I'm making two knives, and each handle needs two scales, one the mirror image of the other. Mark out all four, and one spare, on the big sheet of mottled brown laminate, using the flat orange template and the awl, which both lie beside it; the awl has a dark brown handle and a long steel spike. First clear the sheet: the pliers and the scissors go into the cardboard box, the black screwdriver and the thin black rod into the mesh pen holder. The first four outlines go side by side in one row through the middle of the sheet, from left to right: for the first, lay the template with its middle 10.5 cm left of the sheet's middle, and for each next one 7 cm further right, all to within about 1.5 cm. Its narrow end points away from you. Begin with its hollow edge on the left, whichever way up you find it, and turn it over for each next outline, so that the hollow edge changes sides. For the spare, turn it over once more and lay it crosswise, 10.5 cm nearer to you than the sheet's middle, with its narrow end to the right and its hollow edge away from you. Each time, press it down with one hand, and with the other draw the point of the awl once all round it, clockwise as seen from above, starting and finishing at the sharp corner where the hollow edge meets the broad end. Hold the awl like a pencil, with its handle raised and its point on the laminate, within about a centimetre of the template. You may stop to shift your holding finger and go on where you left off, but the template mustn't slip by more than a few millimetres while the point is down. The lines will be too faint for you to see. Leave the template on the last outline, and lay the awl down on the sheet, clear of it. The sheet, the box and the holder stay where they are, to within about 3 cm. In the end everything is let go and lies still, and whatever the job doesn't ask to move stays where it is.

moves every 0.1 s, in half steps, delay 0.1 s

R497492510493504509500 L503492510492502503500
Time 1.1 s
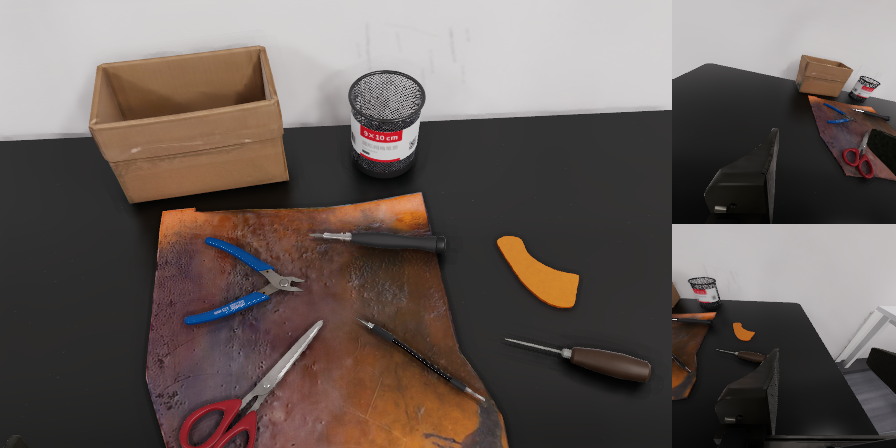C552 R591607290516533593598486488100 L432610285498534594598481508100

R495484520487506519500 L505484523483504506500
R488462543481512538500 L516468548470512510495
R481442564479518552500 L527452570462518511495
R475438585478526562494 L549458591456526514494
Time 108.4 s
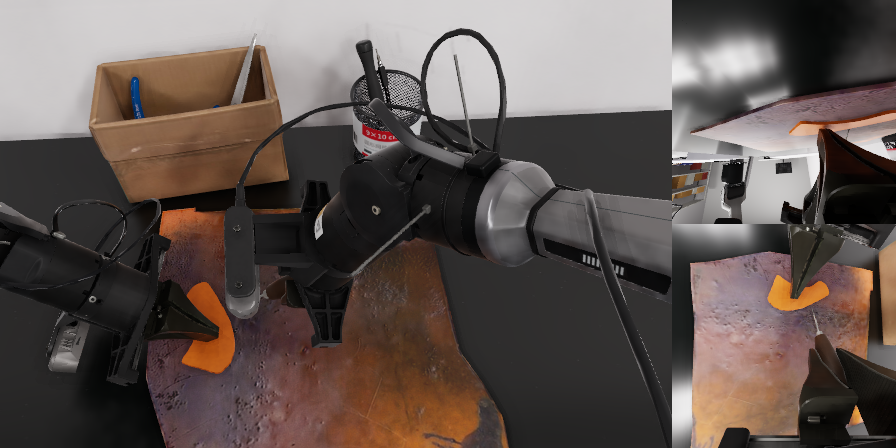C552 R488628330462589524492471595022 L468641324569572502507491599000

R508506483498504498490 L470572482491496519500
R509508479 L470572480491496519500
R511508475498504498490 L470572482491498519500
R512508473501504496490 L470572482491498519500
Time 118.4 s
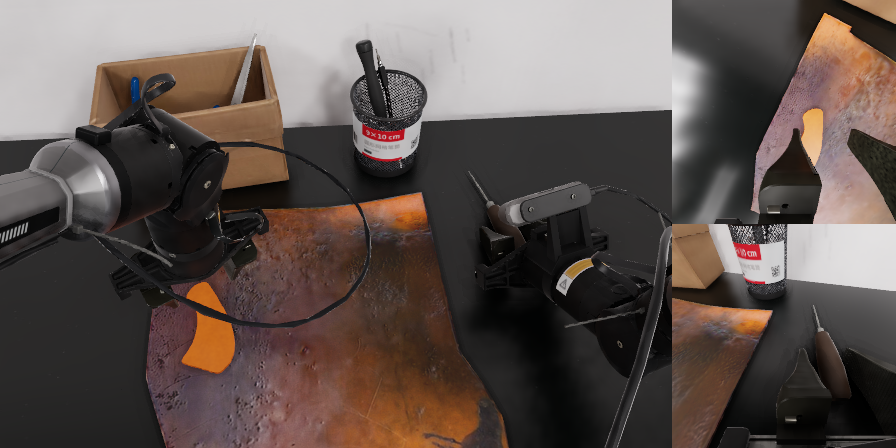C552 R546643359472549583595499532046 L464635334490598518586500551056

R499492508
R499492506
R499494504
R498496502
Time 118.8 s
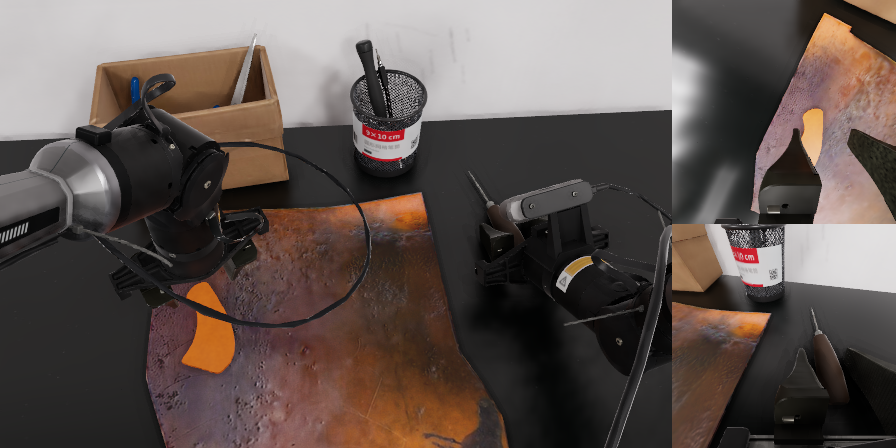C552 R546643360473548583595499532046 L464635334490598518586500551056

hold
R498480500500500500506
R498464500500500500506
R498454500500500500507
R498454498
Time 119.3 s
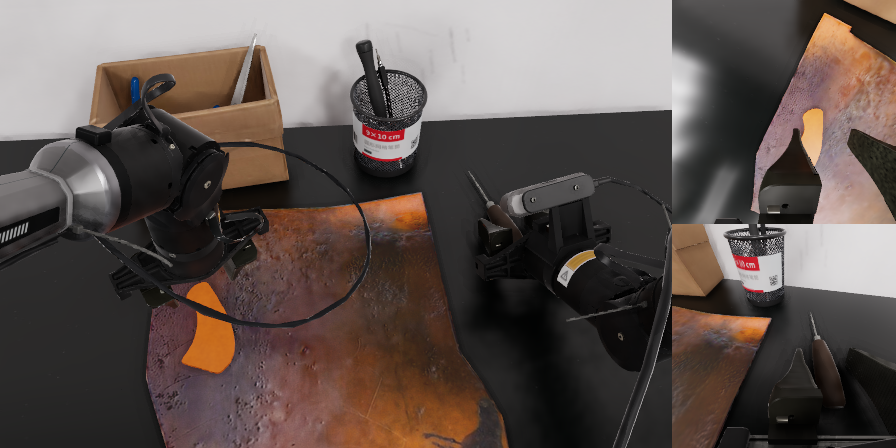C552 R546638360473547584595499531053 L464635334490598518586500551056

R501472496
R501486494
R501496494
R503500494
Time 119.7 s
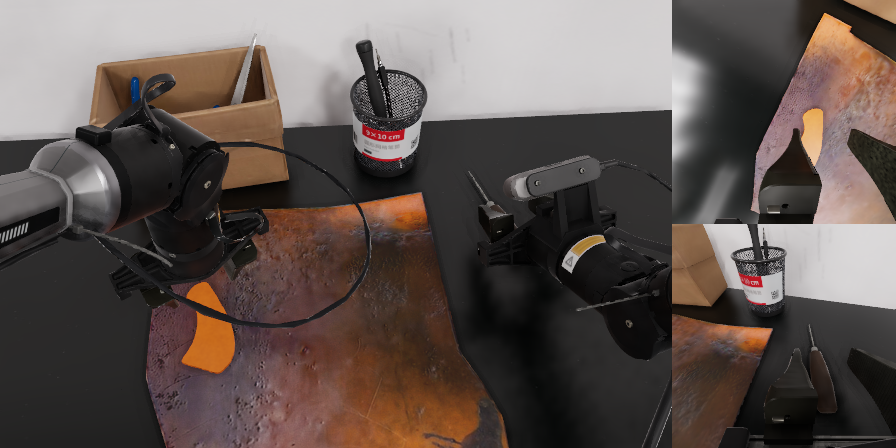C552 R546635360473547584595499531055 L464635334490598518586500551056

R501500494
R501500494
R503500496
hold
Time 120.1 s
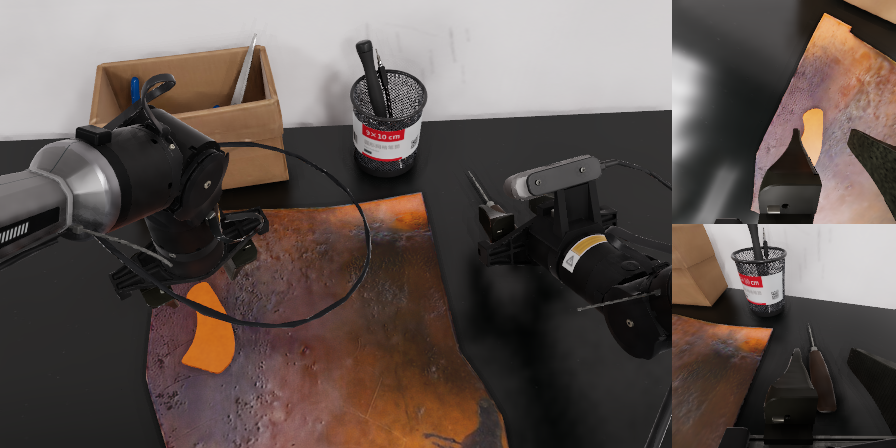C552 R546635360473547584595499531055 L464635334490598518586500551056

hold
hold
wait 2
L498520500500500500495
L494538499500498500495
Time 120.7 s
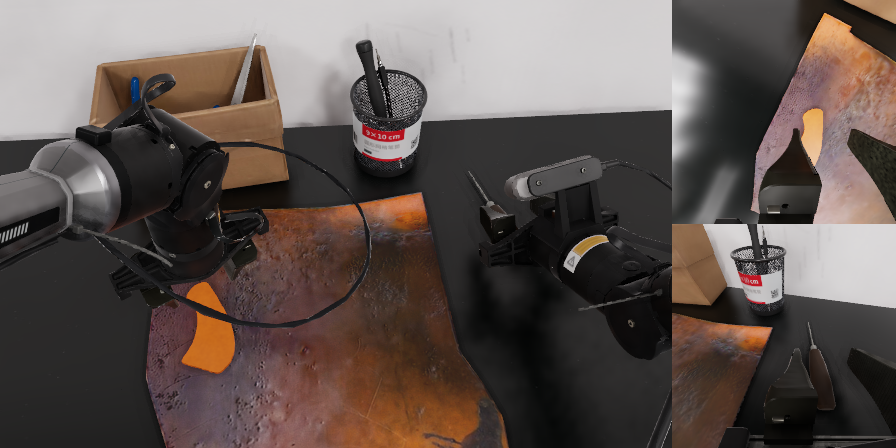C552 R546635360473548584595499531055 L464635334490598518586499551054

L494546497498498500495
L493548495
L492544497
L492542497
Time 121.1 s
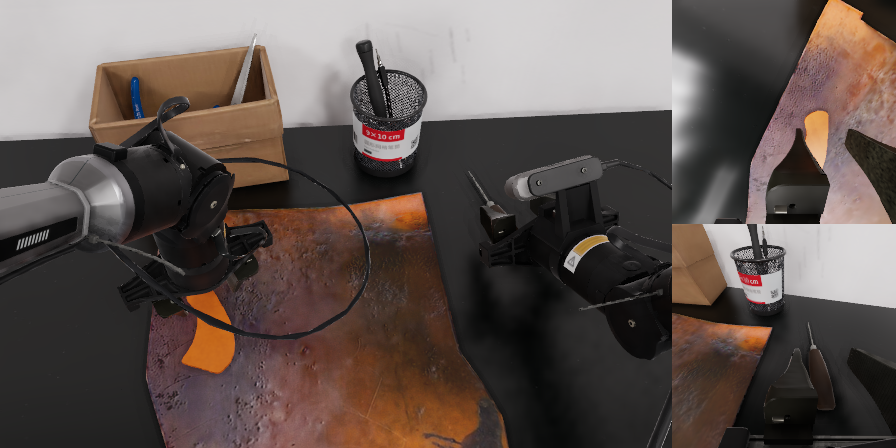C552 R546635360473548584595499531055 L464642334490598518586499551050

L490532497
L490522497
L490512497
L491506495
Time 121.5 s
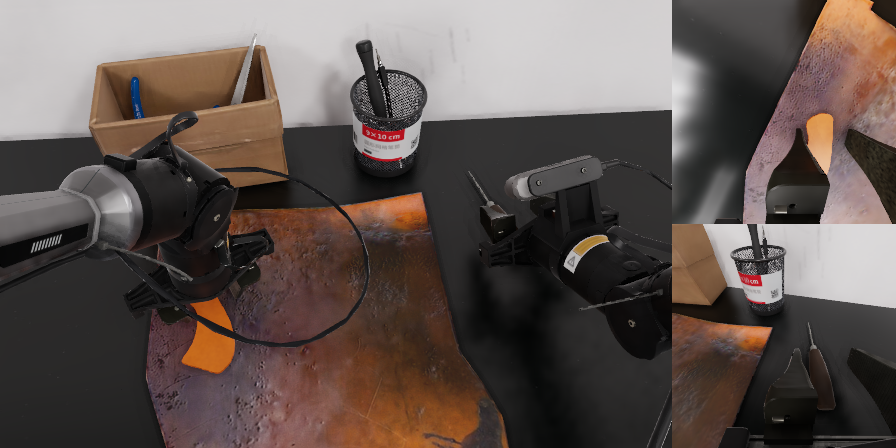C552 R546635360473548584595499531055 L464644335490598519586499551050

L491506495498498502495
L491506495498498502495
L491508495498498502492
L491508495498498500492
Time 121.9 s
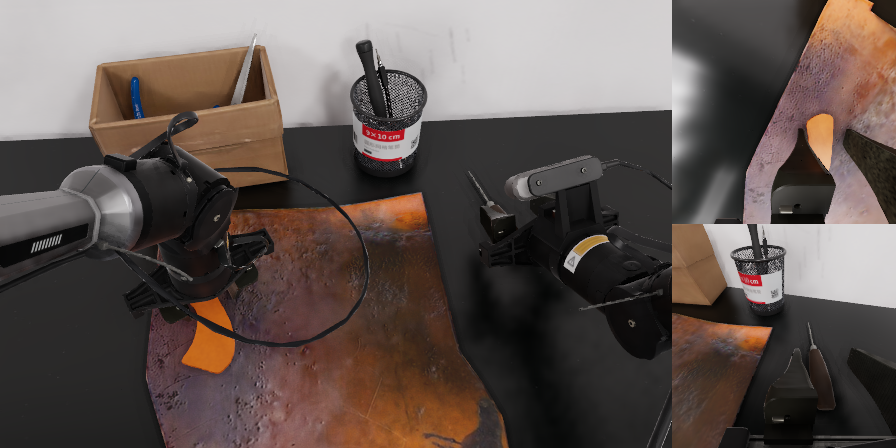C552 R546635360473548584595499531055 L464644335490598519586499551043

L493508495498498500492
L493506495498498500492
L497506496498498500492
L497506496498498500492
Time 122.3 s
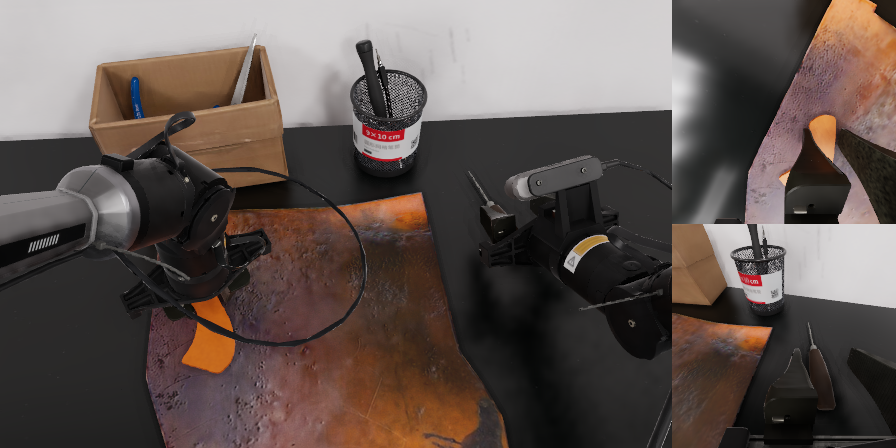C552 R546635360473548584595499531055 L463644335490598518586499551031

L499506496498500500492
L499506496500500500492
L499506496500500500495
L501506496498500500495
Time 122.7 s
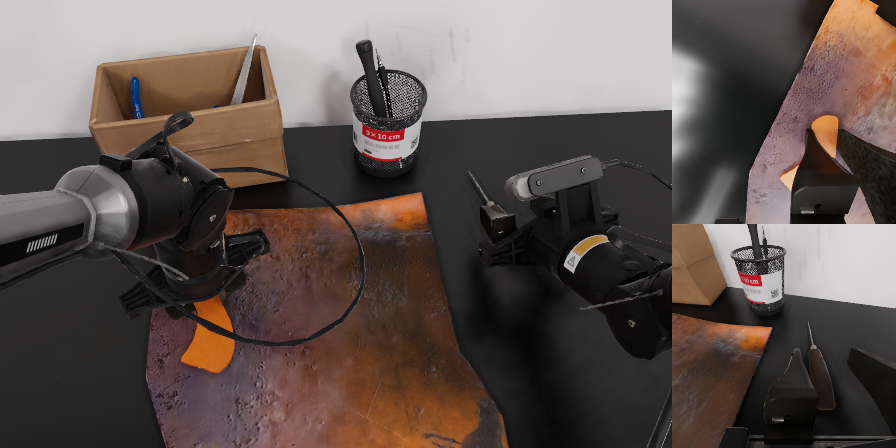C552 R546635360473548584595499531055 L463644335490598519586499551028

L501506496498500500506
L499506496
L499506496
L499506496
L501506496
L501506496
L501506496
L499506496
L501504496
L501504496
R510484497493510505500 L499486496
R523466495487522508500 L499468496
R541470483471540518500 L507456479490486485500
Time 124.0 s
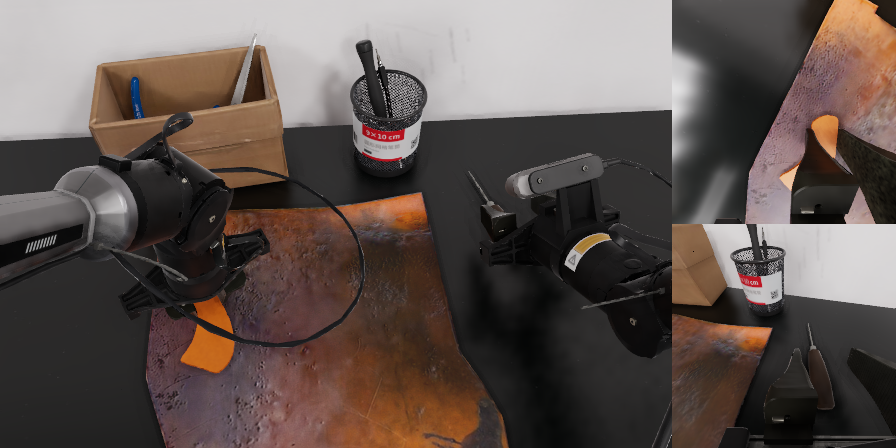C552 R548632360475549583596501528055 L463643334490598519586499552028

R552484473460550527500 L515446466484474468500
R540504455449552536500 L535448448476464452500
R527512445444550541500 L551458436469462443500
R502512438443544549505 L566466430462462438500
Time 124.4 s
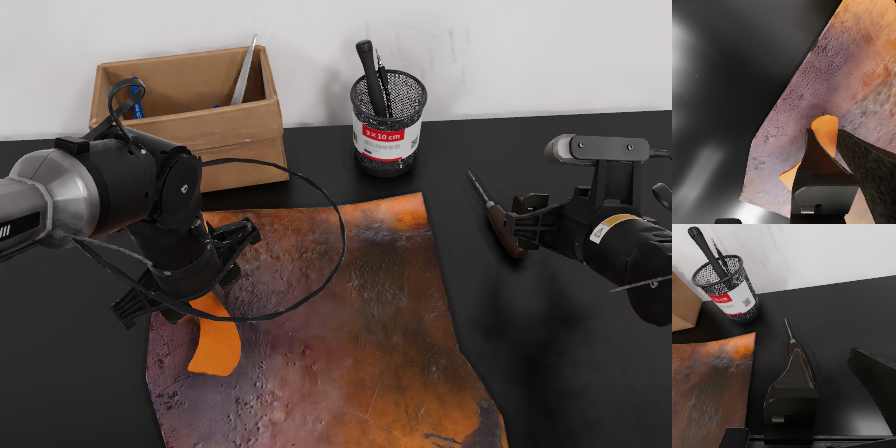C552 R555631354489566574598520497055 L467638327508599507574490567028

R483508433442540555505 L578466430460466436500
R459500432446532559505 L584454441462468435500
R440490432445528563500 L589444451467468431500
R422476433449520566500 L589430467471468430500
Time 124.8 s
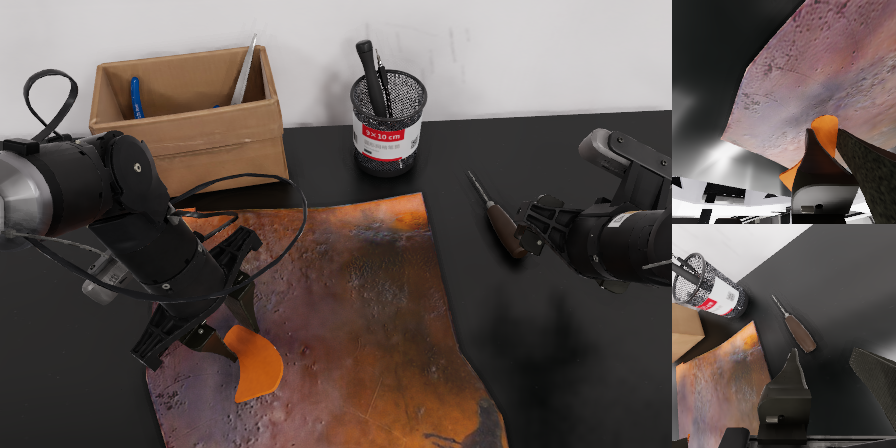C552 R551631342480582554584543467062 L479634317541591491552485584028

R410462436453516568500 L589422480473466428500
R401444441458510571500 L583410497477466426500
R396432446460506571500 L579402510480464425500
R395416454464502572505 L567396527486462425500
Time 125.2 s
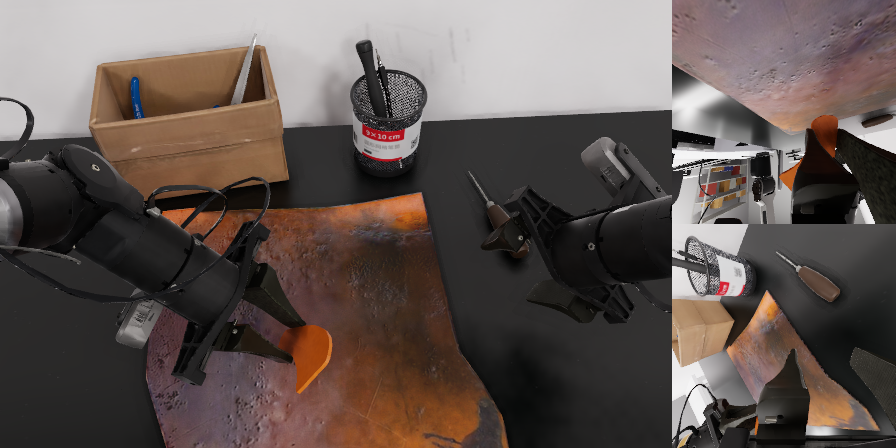C552 R537624332453580536561559448062 L492625315573568491526485595028

R395404458468498572505 L557392540488460426500
R400392461472496575500 L542396550493460429500
R404382465474494575500 L533400557495460431500
R415378471478492574500 L524422548497468445500
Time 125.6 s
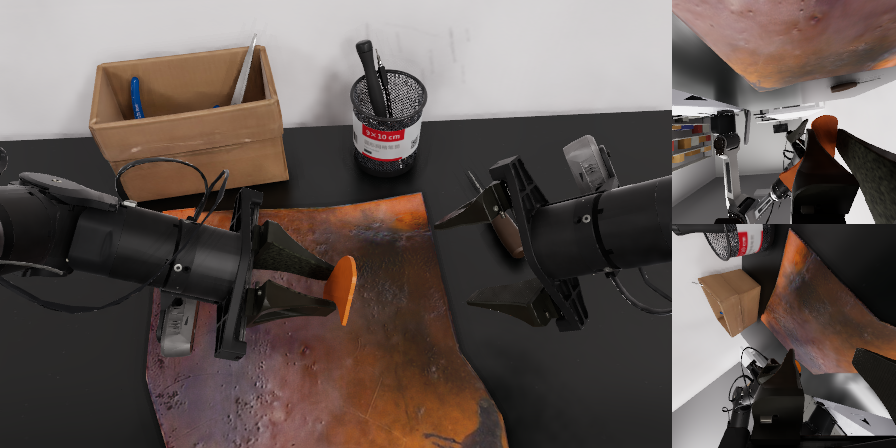C552 R522610326425562524536568436067 L499612323592538508496488599028

R423376476481490570500 L519440539498476457500
R440402484484490558500 L511458522502488472500
R453428492486490547500 L509468509504496482500
R470462496490494529500 L508472499506502489500
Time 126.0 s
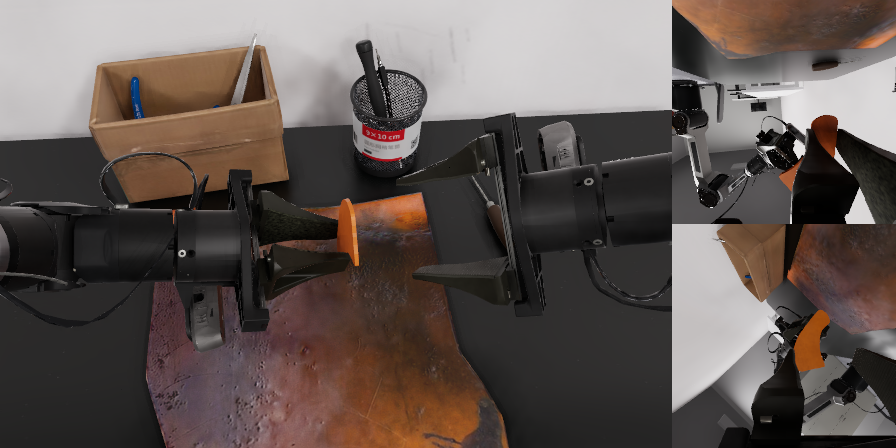C552 R512594323408536516516571431067 L501608328595525519482492598028

R482482500494496515500 L506474497505504491500
R490492501497496508500 L506474497505504491500
R492496499497496506500 L506474497505504493500
R492496499497496506500 L506478499505502495500
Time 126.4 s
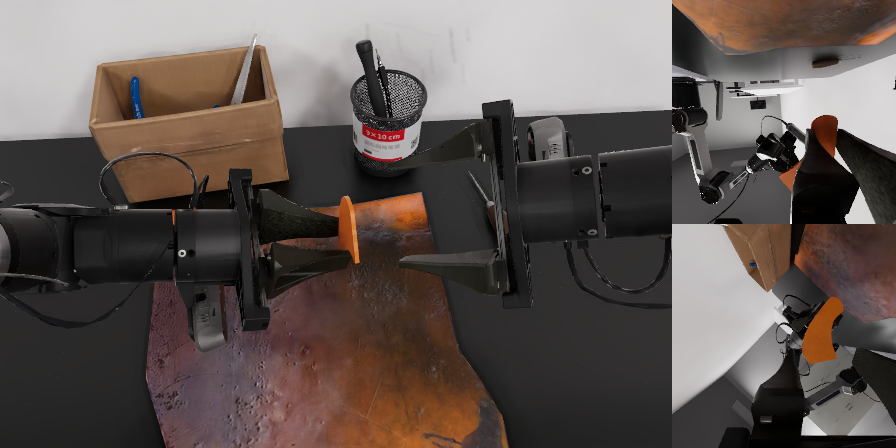C552 R511592323407532515513570430067 L501607328596523519483492598028

R492498499 L504484499
R494498499 L504486501
R496498499 L502488500
R496498499 L502492500
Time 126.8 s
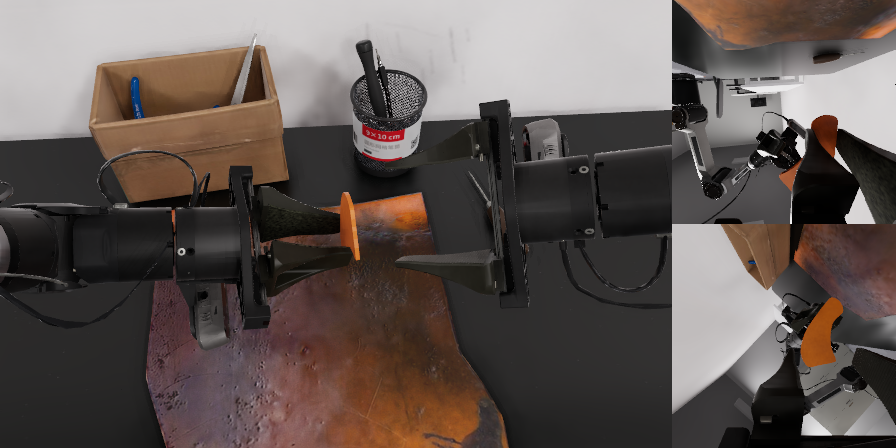C552 R510592323406531514512569429067 L501605328596521519483492598028

L502496500
hold
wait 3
R488504500
R474508501504498501500
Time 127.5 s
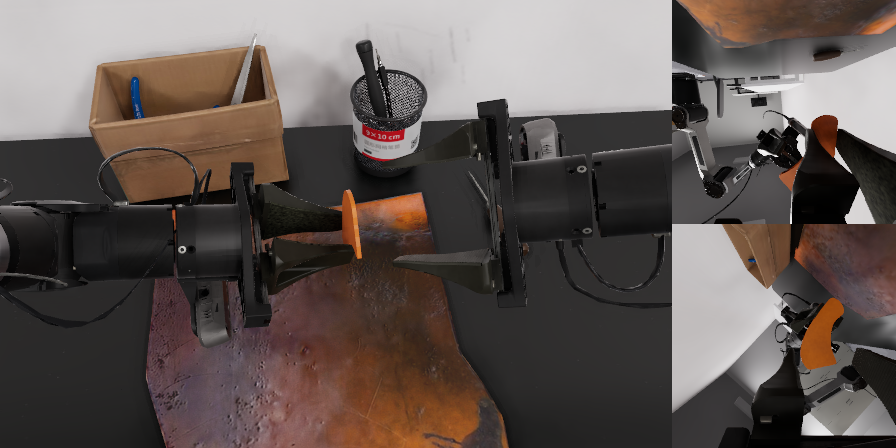C552 R509592323405530513512570429067 L502605328596521519483491598028

R465510503
R463512507
R470512512
R474512513
